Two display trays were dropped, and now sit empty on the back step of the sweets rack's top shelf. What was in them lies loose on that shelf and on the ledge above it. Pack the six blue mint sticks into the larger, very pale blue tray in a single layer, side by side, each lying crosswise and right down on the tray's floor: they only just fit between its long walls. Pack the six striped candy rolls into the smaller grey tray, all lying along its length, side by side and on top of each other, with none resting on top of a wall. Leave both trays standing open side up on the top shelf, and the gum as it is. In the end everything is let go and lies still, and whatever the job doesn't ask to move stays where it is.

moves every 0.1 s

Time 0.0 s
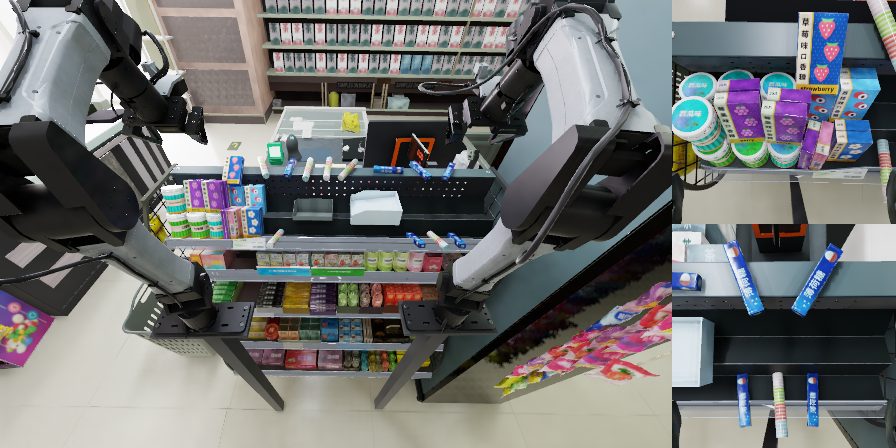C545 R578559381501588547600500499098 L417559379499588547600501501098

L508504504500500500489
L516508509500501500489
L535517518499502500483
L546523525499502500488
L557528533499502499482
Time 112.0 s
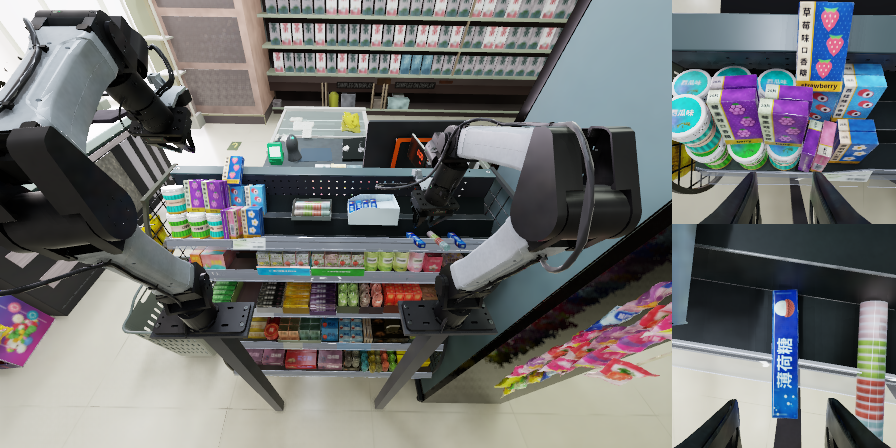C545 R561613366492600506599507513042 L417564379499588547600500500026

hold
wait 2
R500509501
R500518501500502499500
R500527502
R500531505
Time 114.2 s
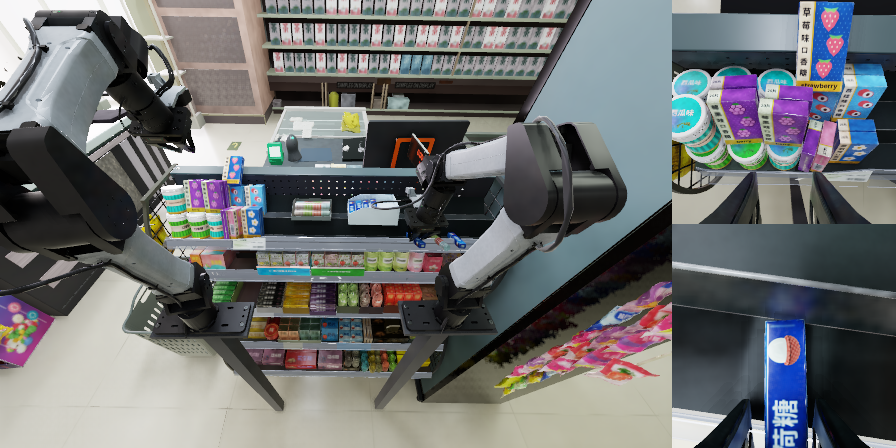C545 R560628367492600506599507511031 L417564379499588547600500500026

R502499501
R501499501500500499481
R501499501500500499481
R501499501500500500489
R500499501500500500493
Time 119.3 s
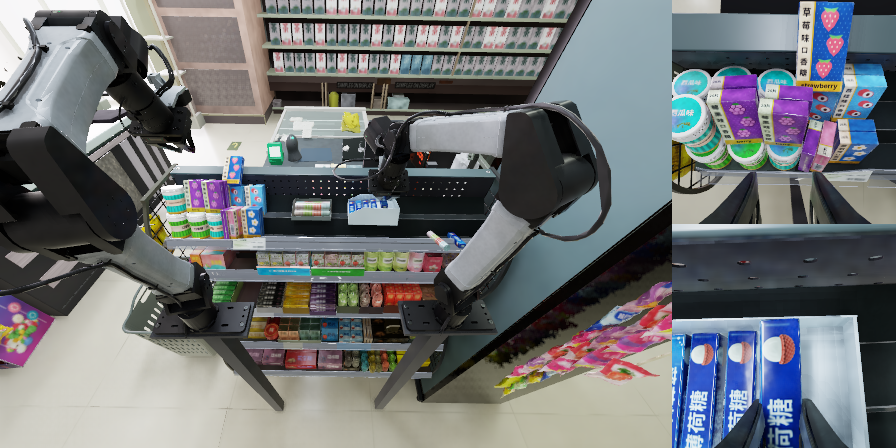C545 R537608389504593538600498495019 L417564379499588547600501500026

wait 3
R500503499
R500507499
R501509498498500501490
R502510498497500501490
R502508499496500501490
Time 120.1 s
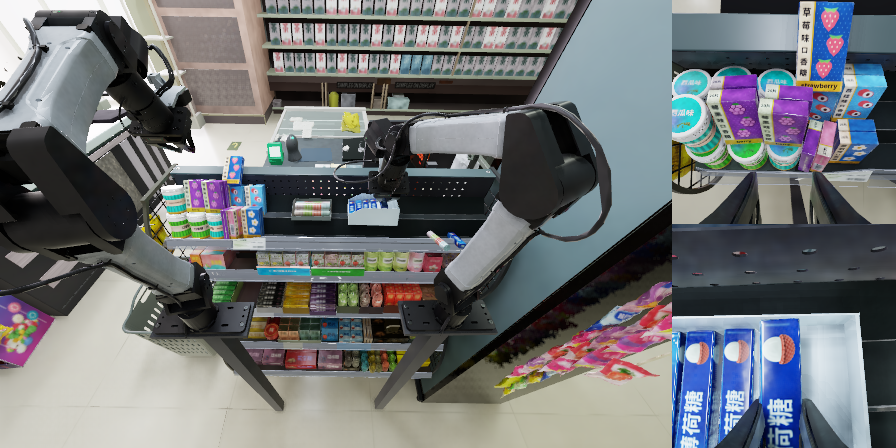C545 R537609388504593537600498495019 L417564379499588547600501500026

R501510498494499501490
R500510498493499501490
R499510499493499500490
R499509499493499500490
R498505500495499500490
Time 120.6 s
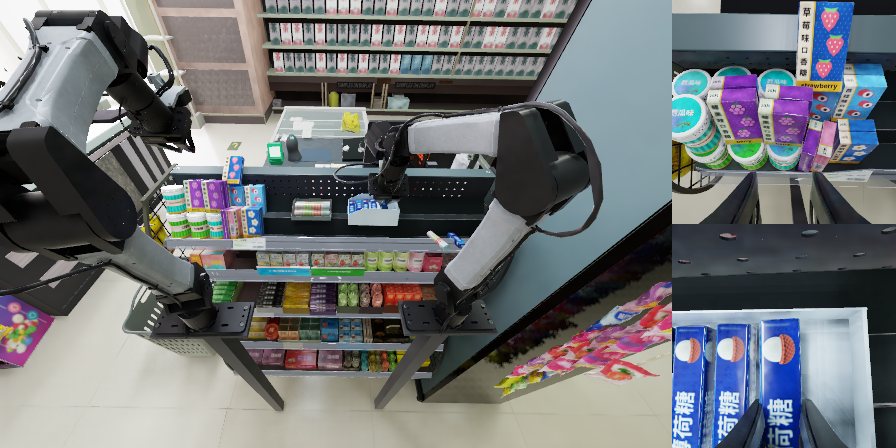C545 R538611388504594533600498495019 L417564379499588547600501500026

R498502501497499501490
R499502501497499501490
R499502501497499501490
R499502502
R499502501
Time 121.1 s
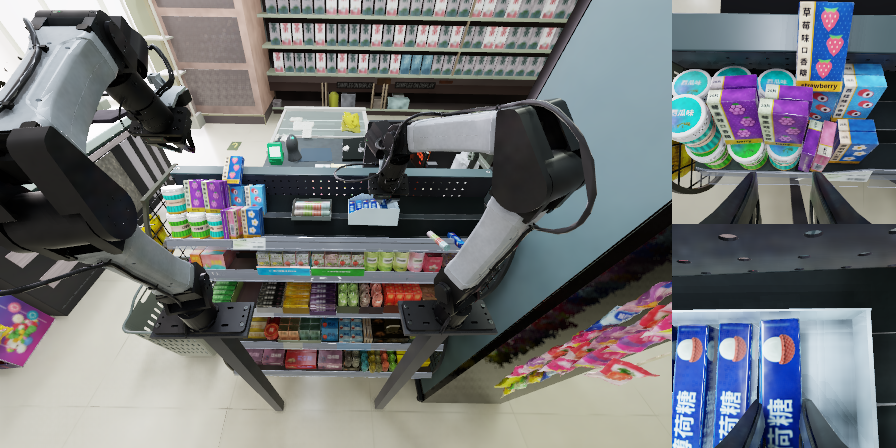C545 R538611388503595531600499495019 L417564379499588547600501500026

hold
hold
hold
R500499501501500500514
R500499501501500500507
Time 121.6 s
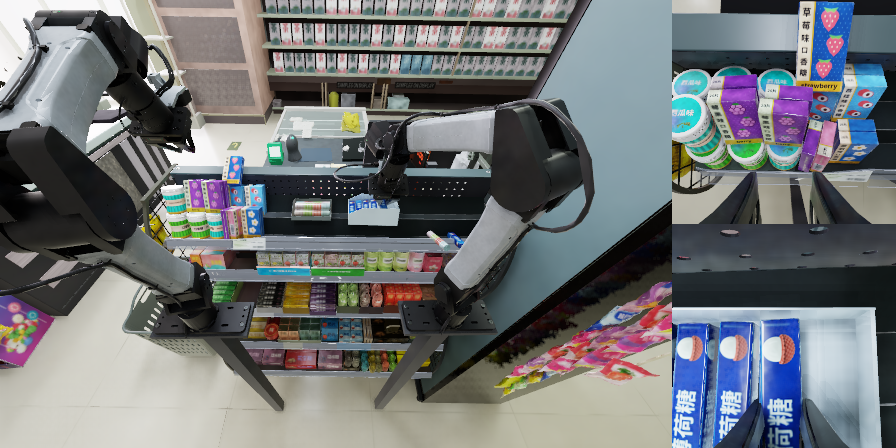C545 R537611388502595530600499496023 L417564379499588547600501500026

R500499501501500500505
hold
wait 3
R500490502
R500481503
R506474501499501500500
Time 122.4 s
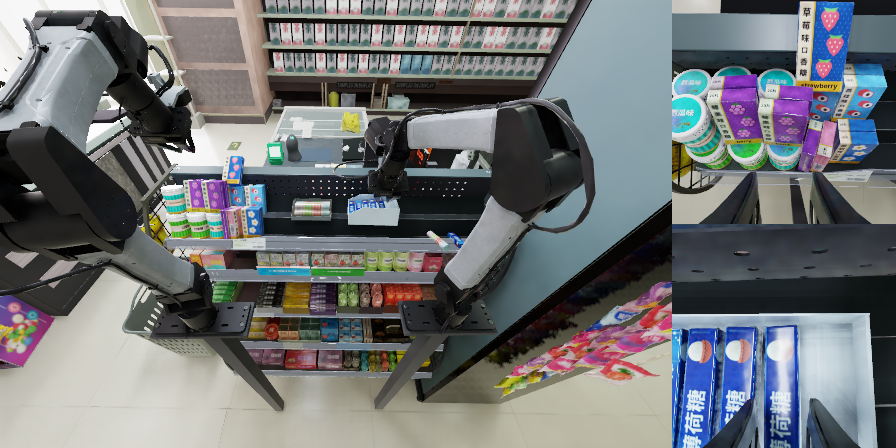C545 R537608389502595532600500496025 L417564379499588547600501500026

R514473498497501499500
R535482487491501499500
R550488477487501499500
R566498466484500499509
R570504460482498500509
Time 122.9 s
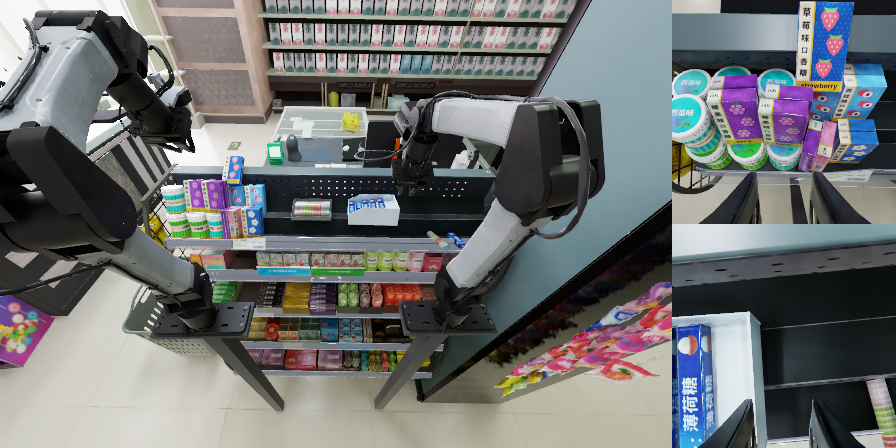C545 R555602387504597524599499488031 L417564379499588547600501500026

R570515454481496500514
R568526449479495500510
R561530449480493501505
R556528454484493501500
R542522464489492502500
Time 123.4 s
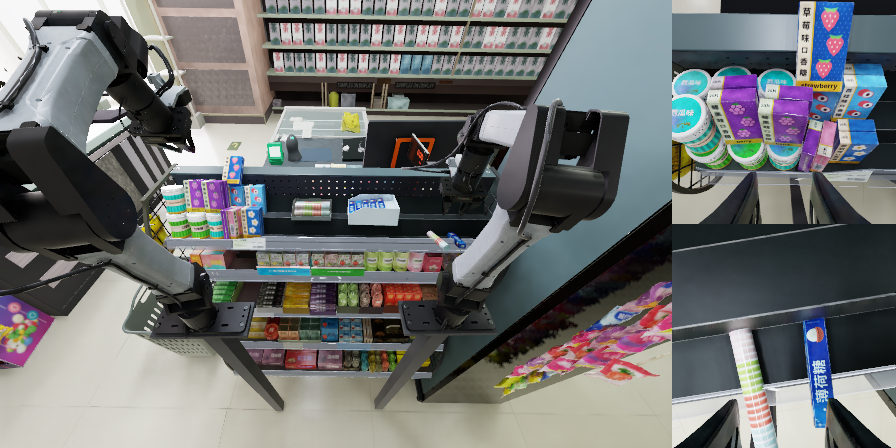C545 R586609372506600504599495484042 L417564379499588547600501500026

R530519471492492502500
R513513483495492502500
R501509489497493502500
R495507493497495502500
R494506492497497502500
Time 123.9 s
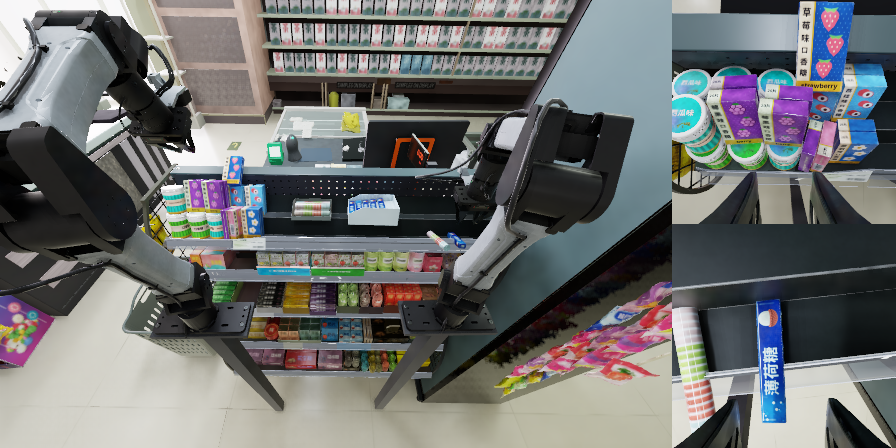C545 R592612368506600502599494489042 L417564379499588547600501500026

R494506492497498502500
R494506492497498502500
R495504493498499502500
R496502496
R497500498
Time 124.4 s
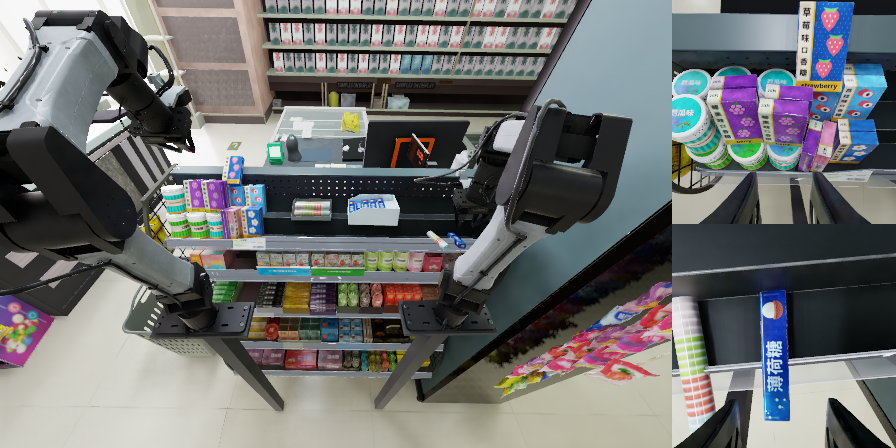C545 R591613366505600500599495491042 L417564379499588547600501500026

R498499499
R498499499
R499499499
hold
hold
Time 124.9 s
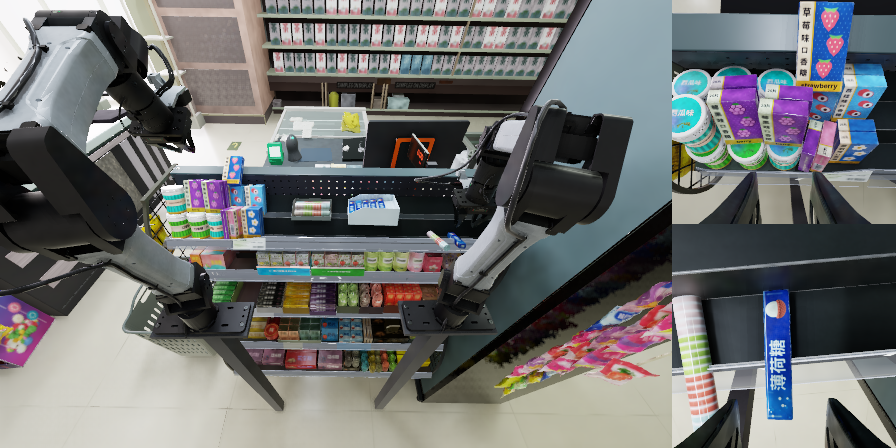C545 R591613366504600500599496491042 L417564379499588547600501500026

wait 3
R500512500
R499524501500499501500
R500532502
R502533507
R504528511
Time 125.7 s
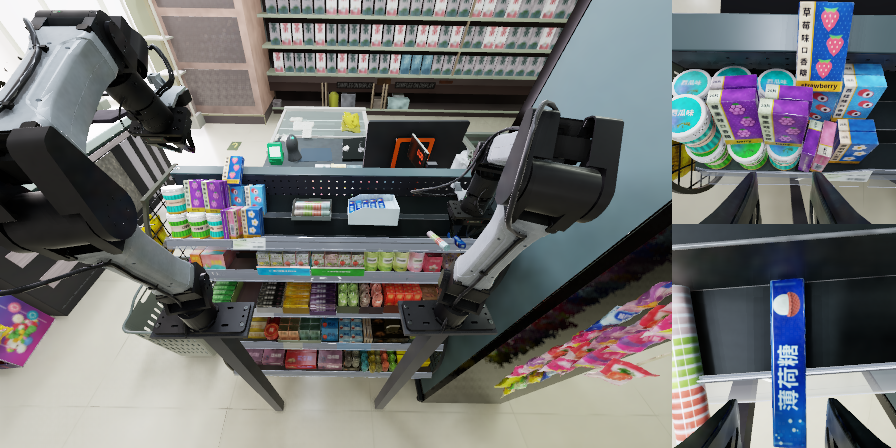C545 R590622363502600497600497492042 L417564379499588547600501500026

R505523511
R505516511
R504513509
R504509508
R503507506
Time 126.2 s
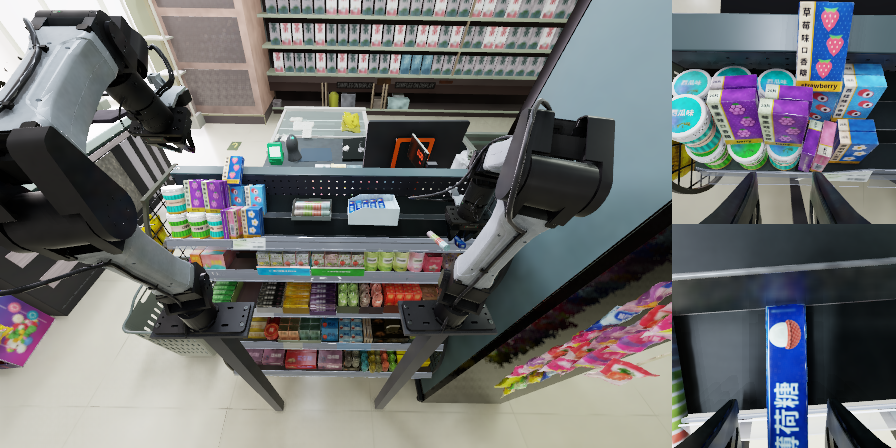C545 R590627365503600500600497492042 L417564379499588547600501500026

R503505505
R502505503
R502505503499500500488
R502505502499500500488
R502504502499500500492
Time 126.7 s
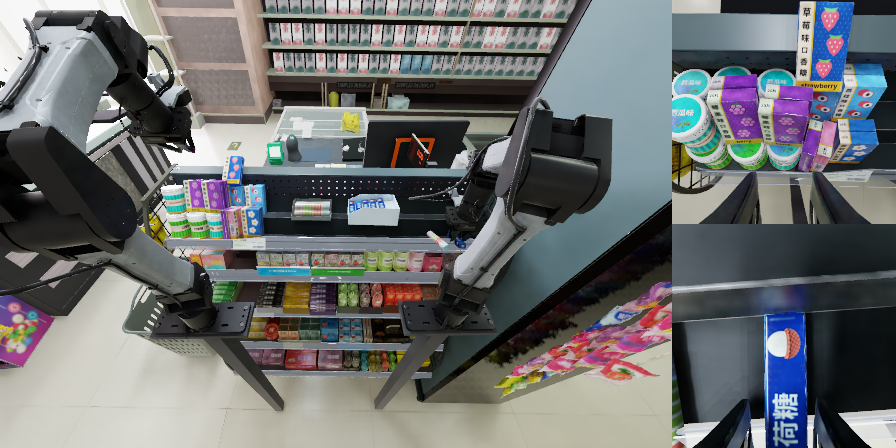C545 R590628365503600499600497492031 L417564379499588547600501500026

R502501502
R501500502
R501499501
R501499501500501500481
R501499501500501500481
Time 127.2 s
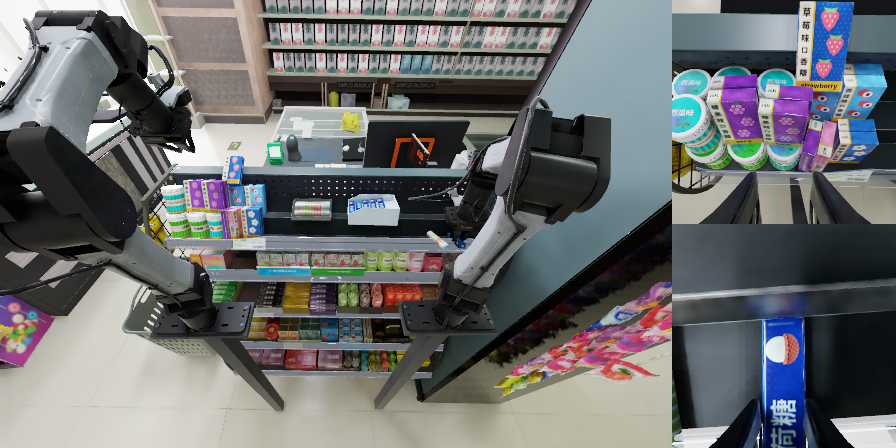C545 R591628366503600499600497492020 L417564379499588547600501500026

R501499501500501500490
R501499501501500500493
R501499501501500500493
R500499501501500500493
R504487499501500500482
R508475495
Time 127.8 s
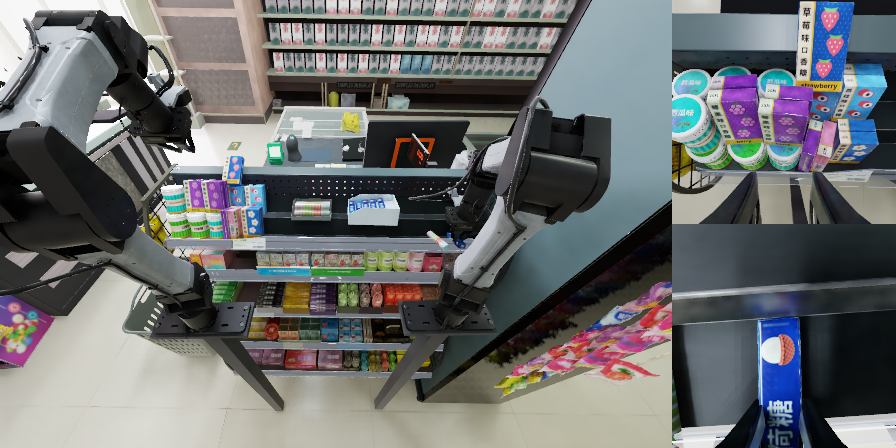C545 R591627366503600499600497492018 L417564379499588547600501500026

R497462495502500500490
R483453495504500500490
R456451502506499500490
R436453508507500501490
R427456519509502502490
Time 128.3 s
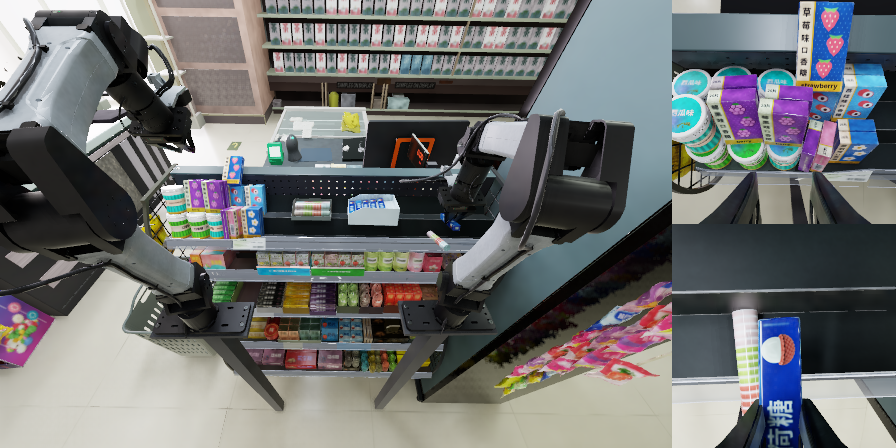C545 R578611370504600508600496499018 L417564379499588547600501500026

R429458527510506502490
R433462535513509502490
R434467541514509501490
R442484536513509500490
R449497533514509499490
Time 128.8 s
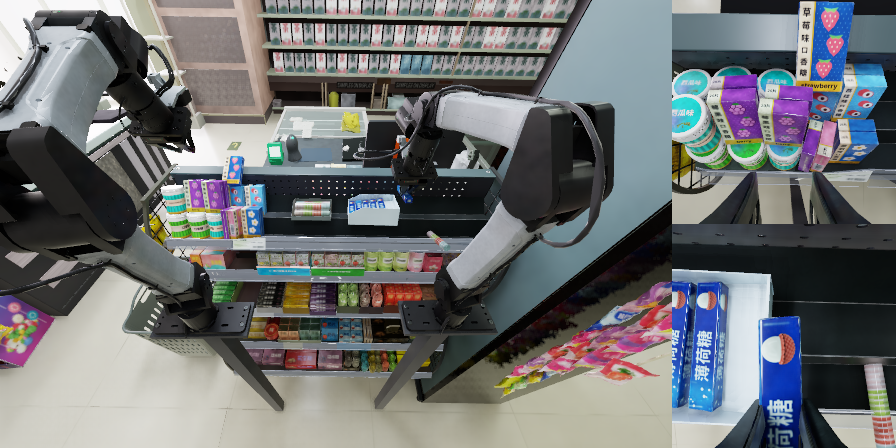C545 R548599384500598522600499501018 L417564379499588547600501500026

R465506525512510499490
R476508522511509499490
R487506519509508499490
R493505514507506499490
R498504510505505499490
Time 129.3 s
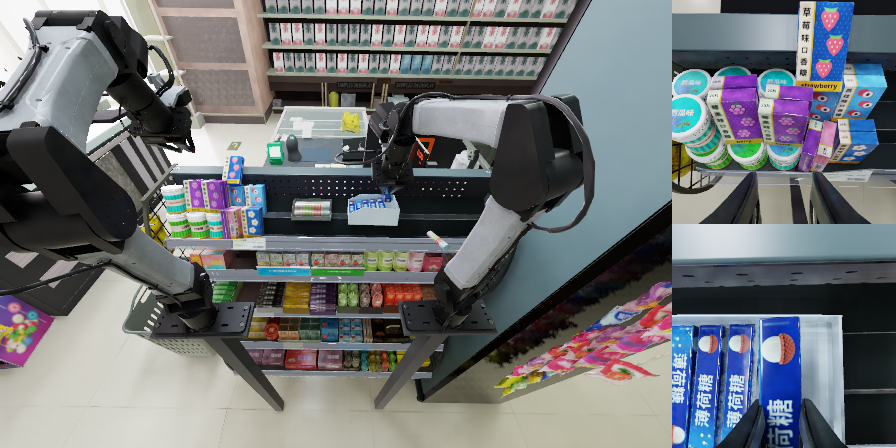C545 R538602389501596529600500496018 L417564379499588547600501500026

R501502507504504498490
R502502504504503498490
R503502503503502498490
R503502503503502498490
R503501502503502498490
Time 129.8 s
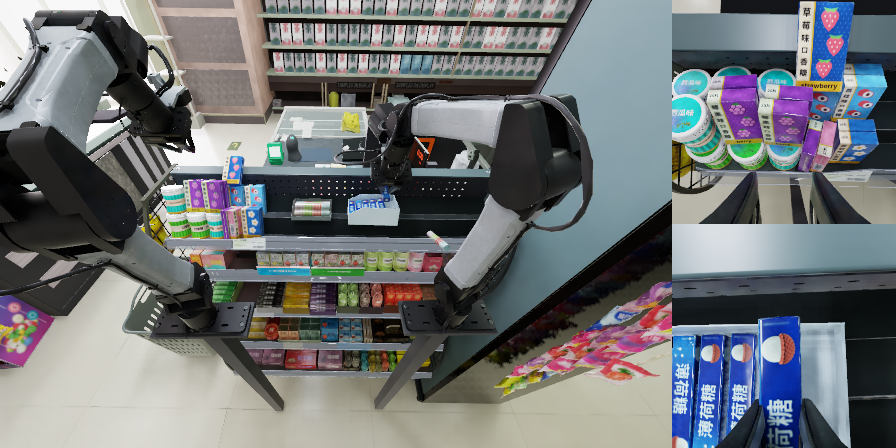C545 R538603390502595530600500494018 L417564379499588547600501500026

R503501502502502498490
R502499501
R501498501
hold
hold
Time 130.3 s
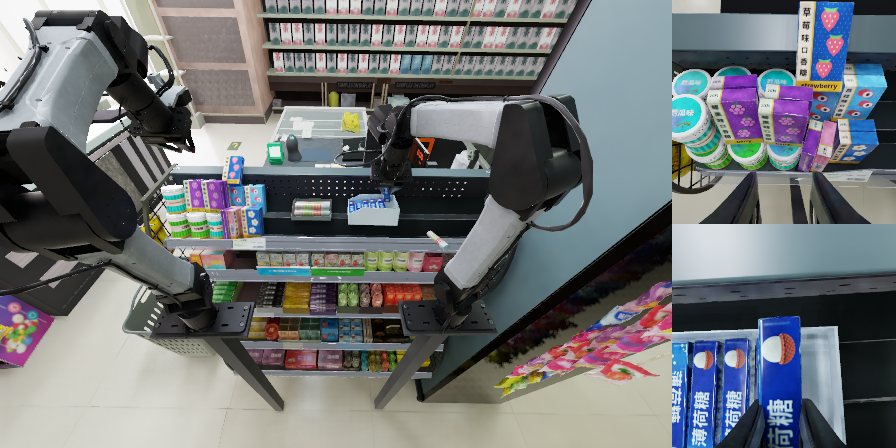C545 R539603391504595532600498493019 L417564379499588547600501500026

hold
R505503499
R510507498500499500490
R511513496
R509514496500498501504
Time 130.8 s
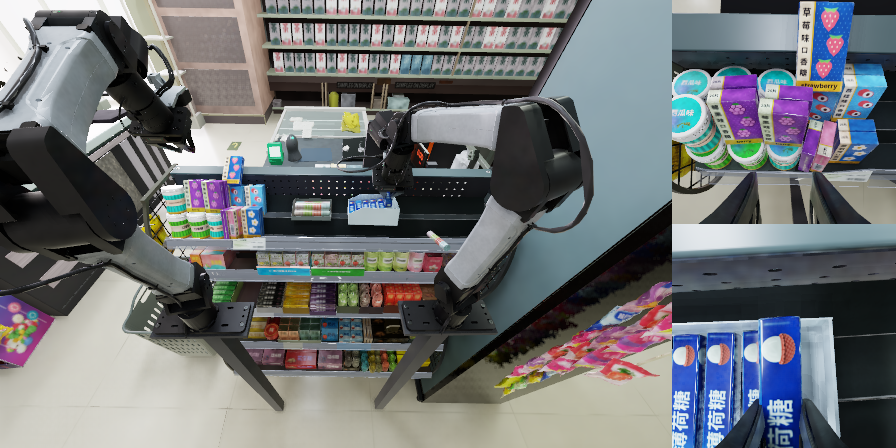C545 R541607389505595530600497493019 L417564379499588547600501500026

R505506497
R501498497502498502490
R499494498502498502490
R500496498
R501498498
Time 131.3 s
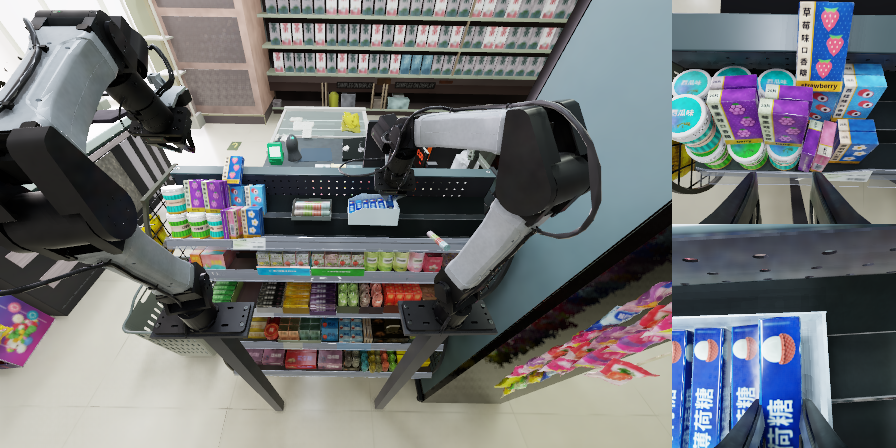C545 R542608388505595532600497493019 L417564379499588547600501500026

R501499498
R501498498
R501498498
R500498498
R500499498
hold
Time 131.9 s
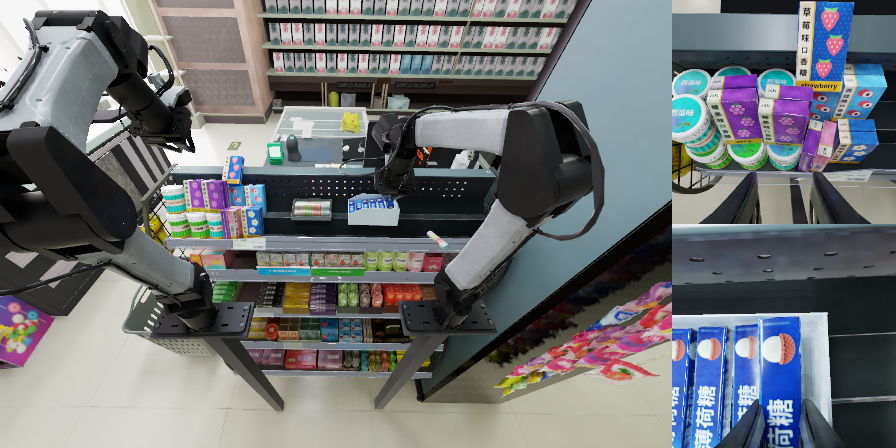C545 R541607388504595532600498494019 L417564379499588547600501500026

hold
hold
hold
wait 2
R502503498499501500490
R503506498498502500490
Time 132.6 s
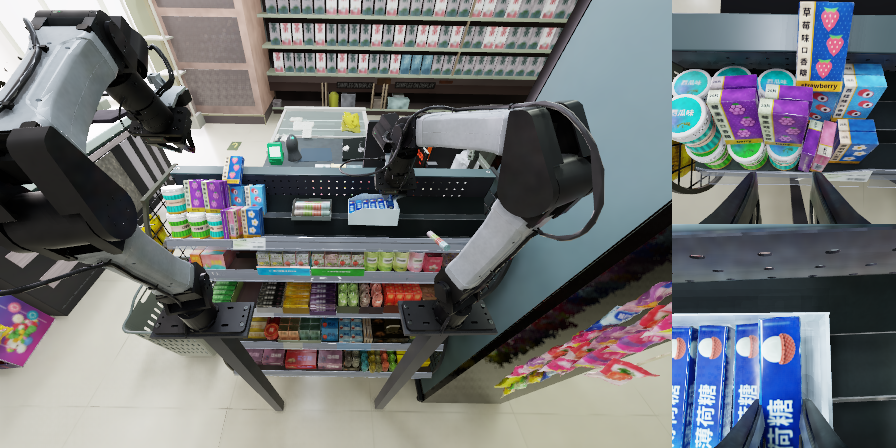C545 R542607388503595532600499495019 L417564379499588547600501500026

R503507498497502500490
R502506499497501500490
R501507500496501500490
R501508500495501500490
R500507501494501499490
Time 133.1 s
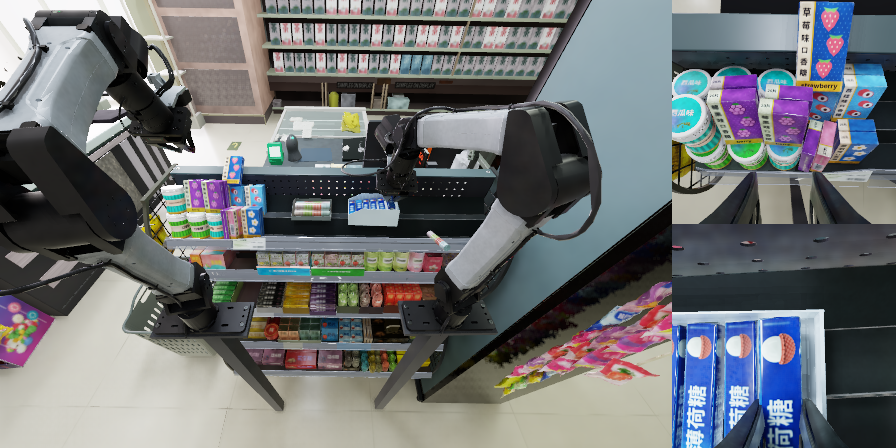C545 R543609387503596529600499493019 L417564379499588547600501500026

R499507502494500499490
R498504504496500500490
R498500505
R498499505
R497499505
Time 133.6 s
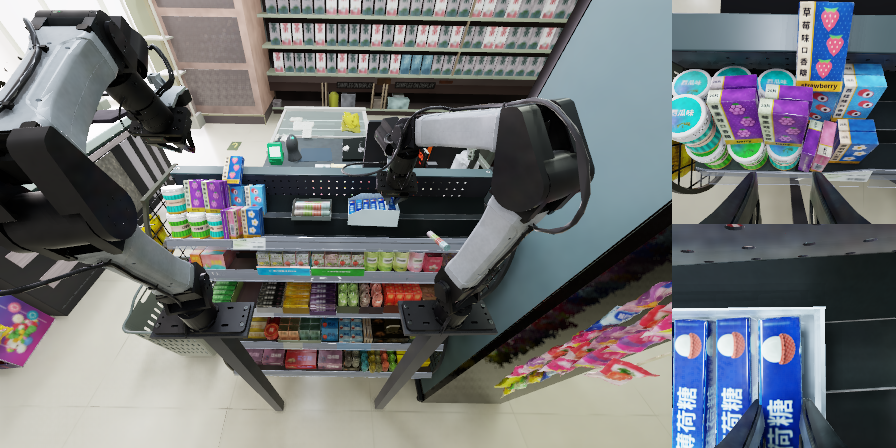C545 R543610387503597525600499493019 L417564379499588547600501500026

R498500505
R498501503
R499500502
R499499502
R499499502
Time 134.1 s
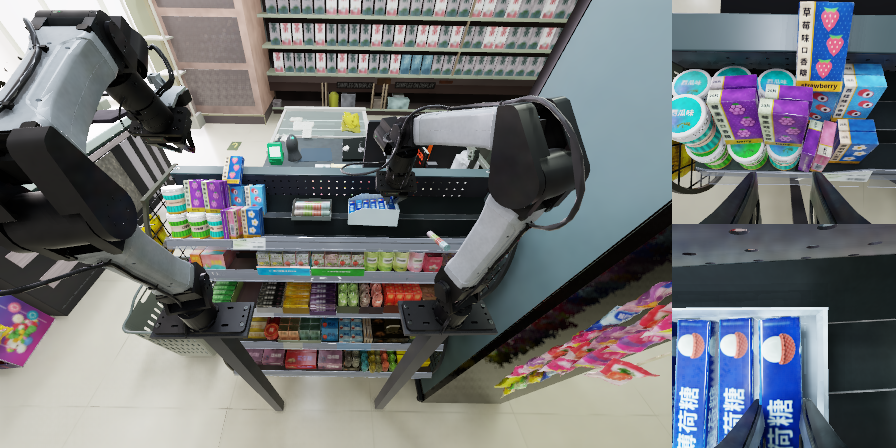C545 R543610387503597524600498493019 L417564379499588547600501500026

hold
hold
hold
R500500501500500500514
R500500501500500500507
hold
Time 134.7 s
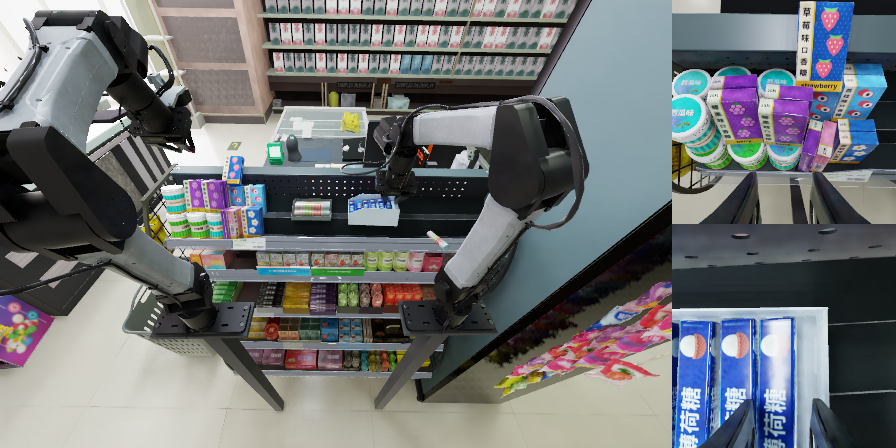C545 R542610387503597524600498493027 L417564379499588547600501500026

hold
hold
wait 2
R496489503
R492479506
R502471503498499500500
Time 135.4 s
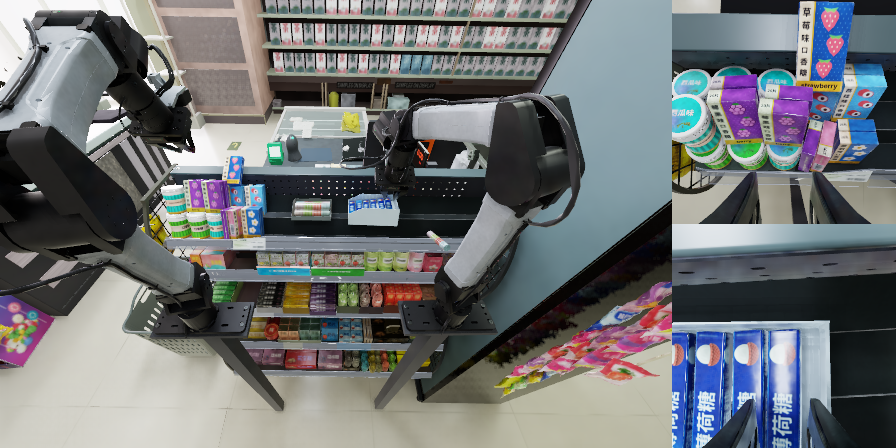C545 R541606390502597526600499493026 L417564379499588547600501500026

R516471495496499501500
R538482478489497501500
R554488467485495502500
R559501453483492502508
R557512444482488501508
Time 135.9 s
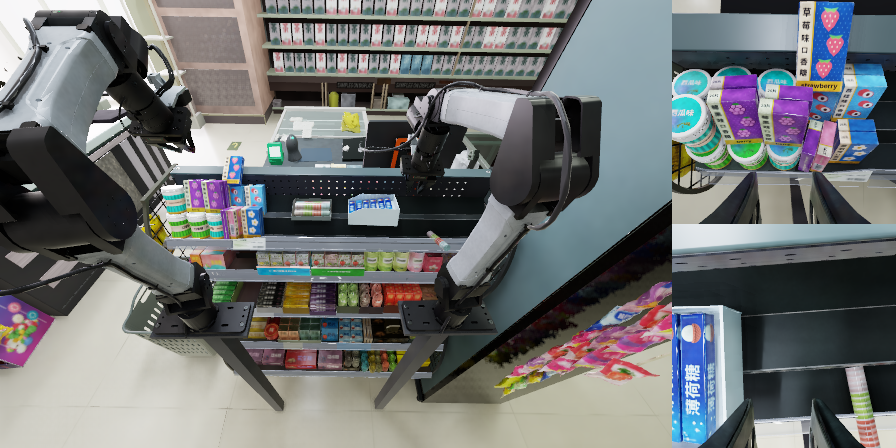C545 R559600385501599515600500492030 L417564379499588547600501500026

R549528439481485500514
R543537439481485500510
R531531452487487500506
R523522463493489501500
R511510480498492501500
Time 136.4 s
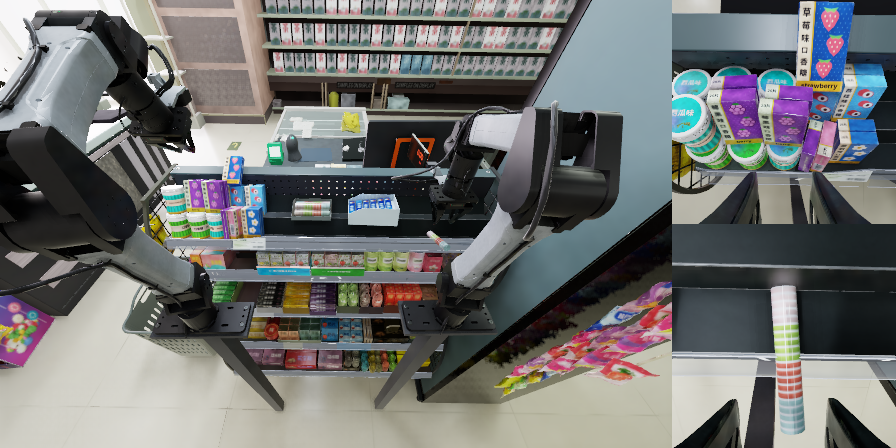C545 R576611367501600496600499502042 L417564379499588547600501500026

R504504489500494501500
R500502494500496500500
R498502493
R498502492
R498502491
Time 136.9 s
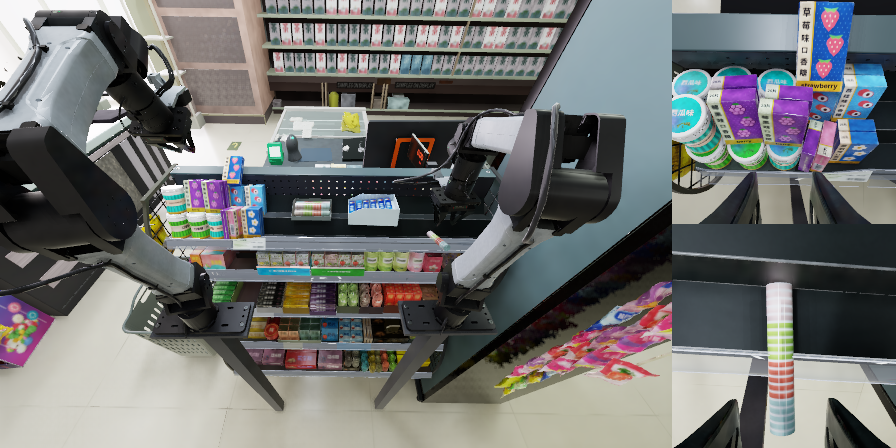C545 R577612366501600497600499506042 L417564379499588547600501500026

R499501492
R499501495
R499501497
R499501497
R500500498
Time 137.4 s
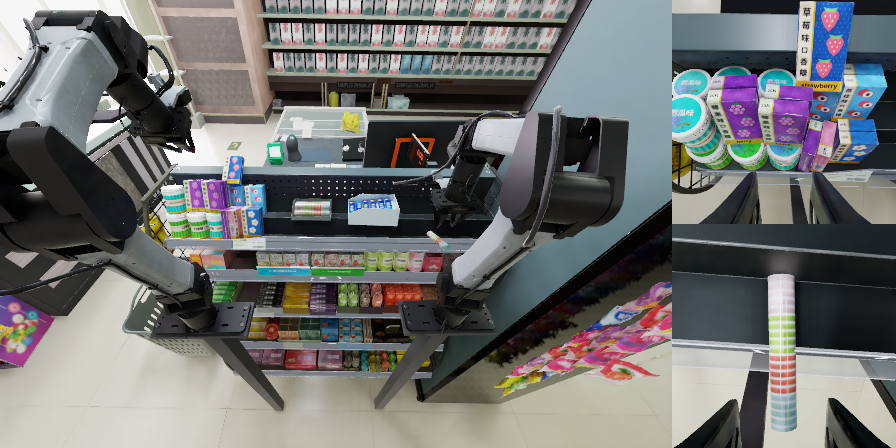C545 R576612365501600497600499506042 L417564379499588547600501500026

hold
hold
hold
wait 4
R500509501
R501518500
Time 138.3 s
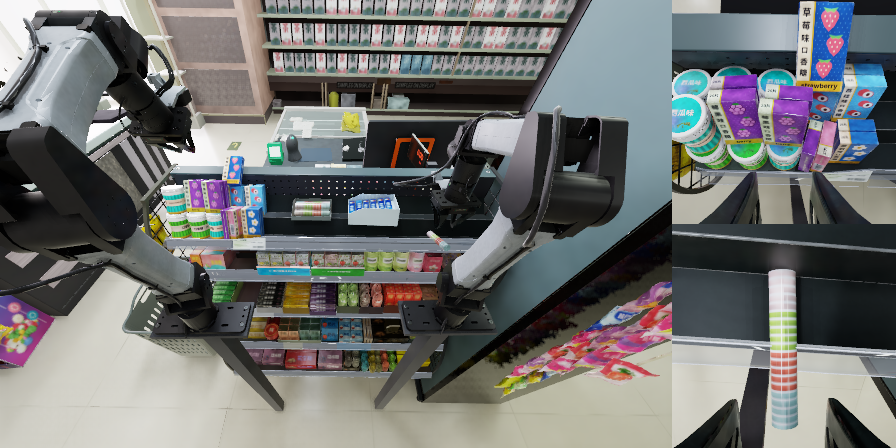C545 R576613364501600495600500506042 L417564379499588547600501500026

R501528501
R501533504501501500500
R502530507
R502527509
R502520510503501500500
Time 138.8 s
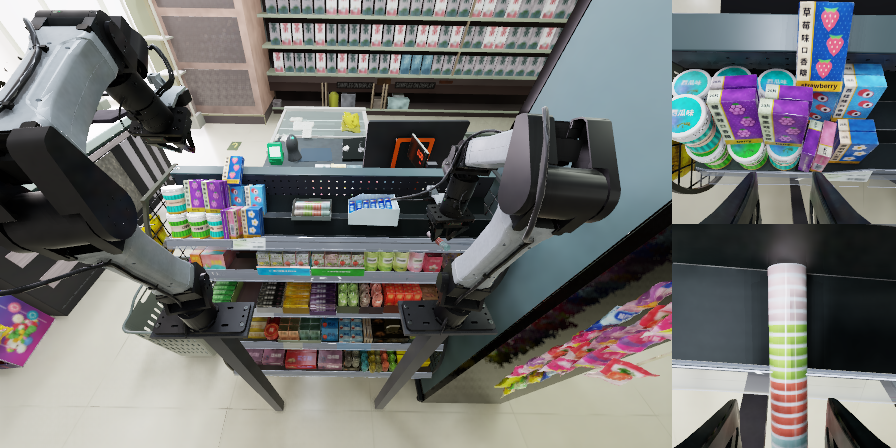C545 R576623362500600494600500506042 L417564379499588547600501500026

R502516509503501500500
R502513507
R501512505
R501510504
R501508504
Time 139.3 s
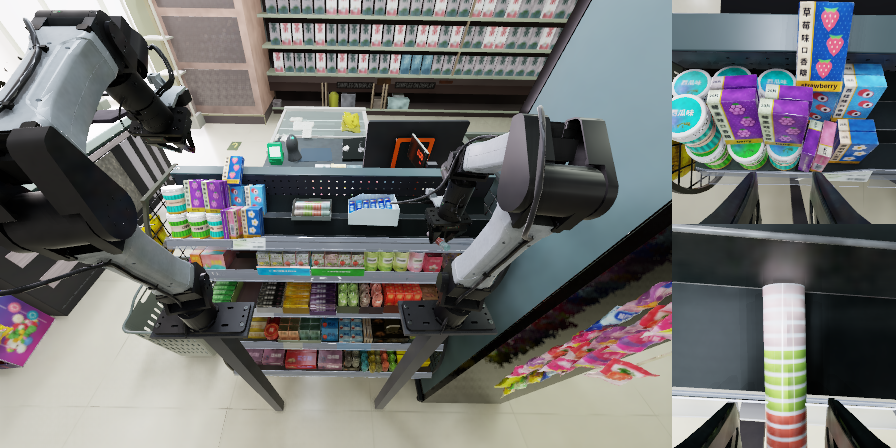C545 R576626363501600496600500506042 L417564379499588547600501500026

R501506503
R501505503
R501505502500501500488
R501505502500501500488
R500504501500501500492
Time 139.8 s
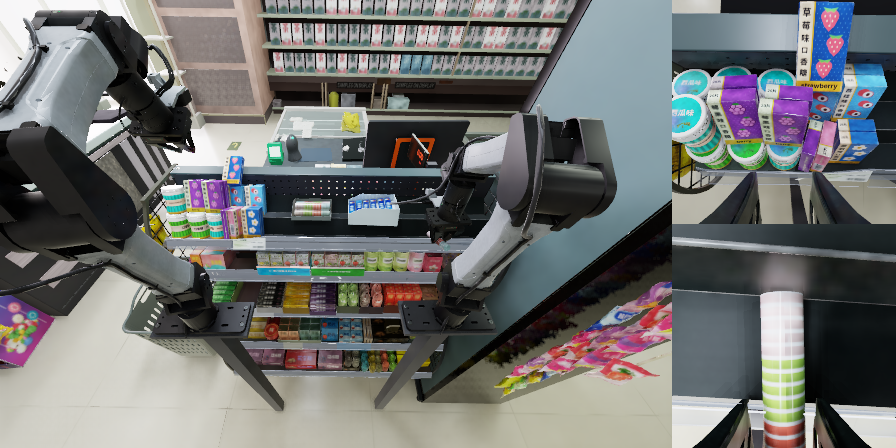C545 R576627364501600496600500506031 L417564379499588547600501500026

R500503501
hold
hold
R500500499499500501479
R500500499499500501479
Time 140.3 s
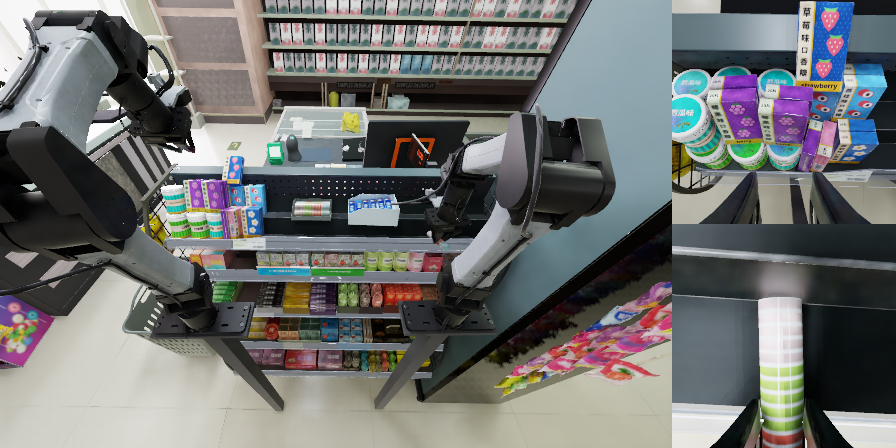C545 R577628364501600497600500506020 L417564379499588547600501500026

R500500499499500500489
R499499499500500500493
R499499499500500500493
R499500499500499500493
R505487501500499500483
R511474503
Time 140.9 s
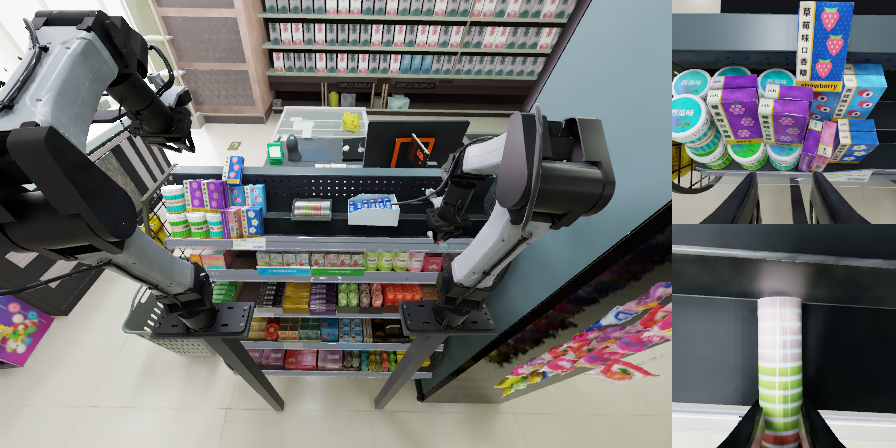C545 R577627364500600496600500505017 L417564379499588547600501500026

R504462493501496500490
R493455485504491500490
R468458468507481501490
R448462458509472502490
R428471462510464504490
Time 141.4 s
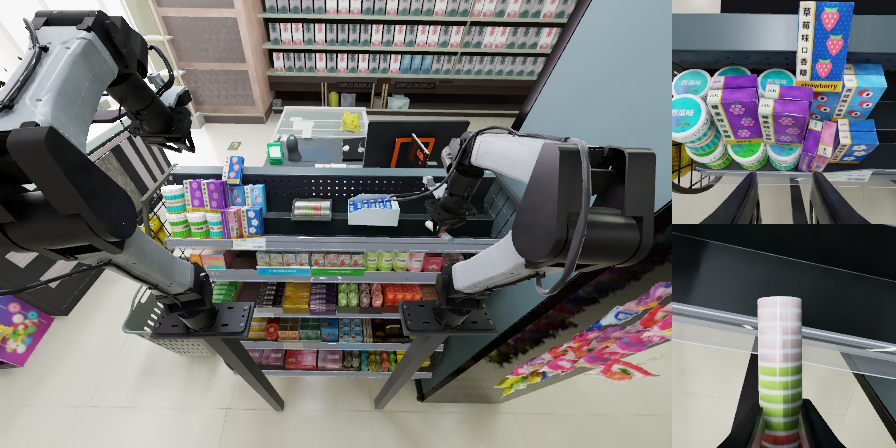C545 R568612357501600507597498525017 L417564379499588547600501500026

R419478469509462505490
R414484491510463507490
R413486509511465508490
R414484530513468511490
R410480547516469514490
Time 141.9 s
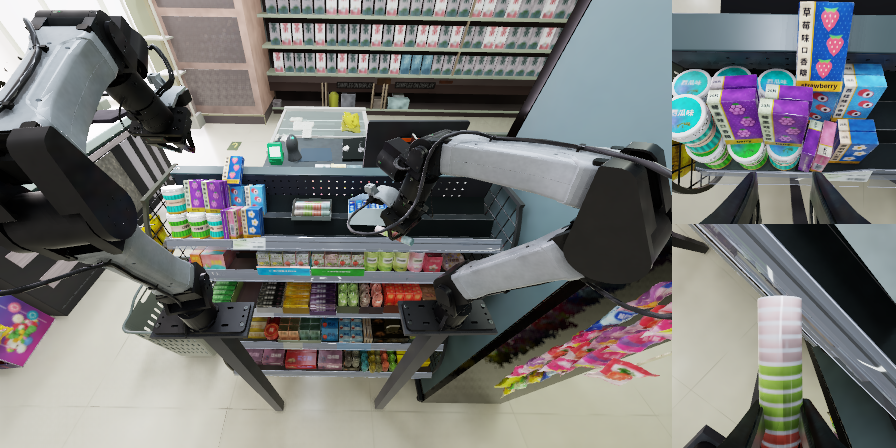C545 R536609354490599511570499572017 L417564379499588547600501500026

R409480555517468517490
R408479556517466518490
R409479557516464519490
R408477557515463519490
R411476553513463520490
